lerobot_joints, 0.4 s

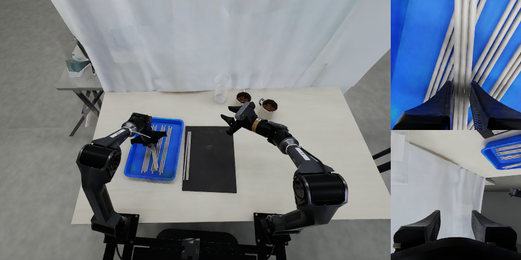R joints -13 95 -53 -78 -42 51, 417 -136 236, 64 68 -36, -75 66 -8, 44. L joints -14 116 -73 0 52 -28, 361 213 50, -1 1 -100, 25 -97 -1, 18. Camera -39 -18 928, 48 2 -88, 0 -100 -2
{"right_j1.pos": -12.7, "right_j2.pos": 94.6, "right_j3.pos": -52.5, "right_j4.pos": -77.8, "right_j5.pos": -41.9, "right_j6.pos": 50.5, "right_grip.pos": 44, "left_j1.pos": -13.9, "left_j2.pos": 116.1, "left_j3.pos": -73.4, "left_j4.pos": -0.1, "left_j5.pos": 52.3, "left_j6.pos": -27.8, "left_grip.pos": 18}

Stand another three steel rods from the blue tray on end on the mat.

{"right_j1.pos": -12.7, "right_j2.pos": 94.6, "right_j3.pos": -52.5, "right_j4.pos": -77.8, "right_j5.pos": -41.9, "right_j6.pos": 50.5, "right_grip.pos": 44, "left_j1.pos": -16.5, "left_j2.pos": 96.0, "left_j3.pos": -66.8, "left_j4.pos": -0.4, "left_j5.pos": 38.7, "left_j6.pos": -22.2, "left_grip.pos": 12}
